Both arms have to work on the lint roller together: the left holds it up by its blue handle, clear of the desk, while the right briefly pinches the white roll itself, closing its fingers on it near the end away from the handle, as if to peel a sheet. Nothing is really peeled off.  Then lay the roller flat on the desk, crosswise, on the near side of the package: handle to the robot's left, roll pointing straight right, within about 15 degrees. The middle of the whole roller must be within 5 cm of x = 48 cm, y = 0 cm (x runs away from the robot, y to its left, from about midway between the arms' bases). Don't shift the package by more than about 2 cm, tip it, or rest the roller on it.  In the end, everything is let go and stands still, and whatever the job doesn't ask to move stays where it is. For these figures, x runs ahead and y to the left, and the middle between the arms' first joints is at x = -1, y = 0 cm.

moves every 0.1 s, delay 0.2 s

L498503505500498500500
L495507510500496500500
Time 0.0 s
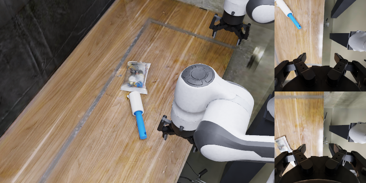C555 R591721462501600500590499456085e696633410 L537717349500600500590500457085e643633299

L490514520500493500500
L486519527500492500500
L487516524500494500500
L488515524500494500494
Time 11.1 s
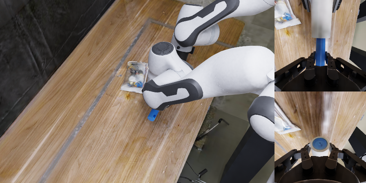C555 R539763440478586455590500456048e634632434 L524762412501600500590499456027e585633335

R500501501500500500460
R500501501500500500460
hold
hold
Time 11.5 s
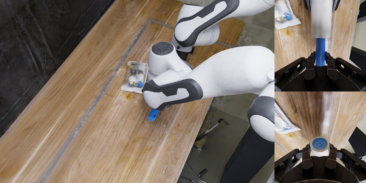C555 R539763440478586454590500456048e634632434 L524762412501600500590499456027e585633335

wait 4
R500500501500500500537 L500501499
R500499501500500500537 L500502499
R501493504500500500537 L500506499
R503487505500500500530 L500510500
R506475509500500500521 L499520500
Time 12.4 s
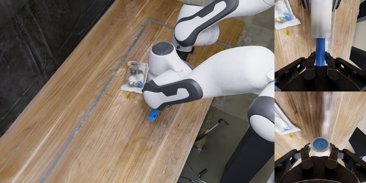C555 R538762441477586455590501456069e636632434 L525763412501600500590499456027e584634336

R510468512500500499512 L498527500
R510472510 L499524500
R509475509 L499523501500500502490
R507479508 L499521501
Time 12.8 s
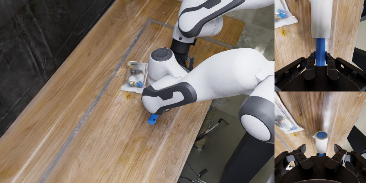C555 R541751446477586455590501456085e642630434 L524772412501600500590499456027e580637338

R507478509 L500524500
R506481506 L499520500
R504489502 L497513500
R503493500 L498510501
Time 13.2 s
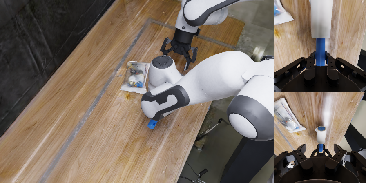C555 R543745450477586455590501456085e647628433 L525780412501600500589500455027e576639341

R502493501 L500512501
R503492501 L500512501
R503493500 L499509501
R503495499 L498506501
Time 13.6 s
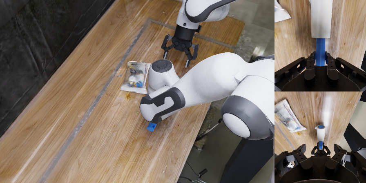C555 R543743451478587455590500456085e648628433 L525784412500600500589500455027e574641342

R502497498 L499506501
R502498498 L499508500
R502497498 L499507501
R502497498 L499504501
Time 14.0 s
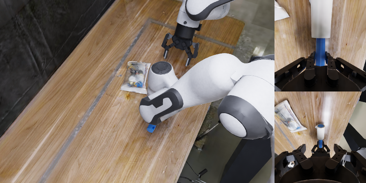C555 R543742452478587455590500456085e649628433 L524786412500600500589500455027e572642343

R502498498
R502498498
R502498498
R502498498
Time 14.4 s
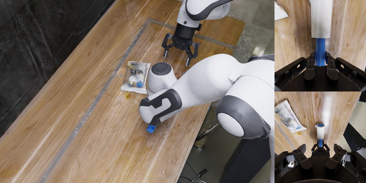C555 R543742452478587455590500456085e649628433 L524787412500600500589500455027e572643344

R502498498
R501498498
hold
hold
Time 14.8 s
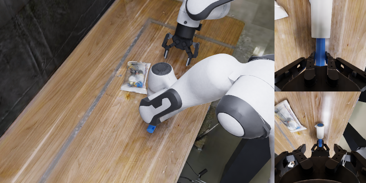C555 R544741451478587455590500456085e649628433 L524787412500600500590500456027e572643344

hold
L500500500500500500540
L500499500500500500540
L500494500500500500540
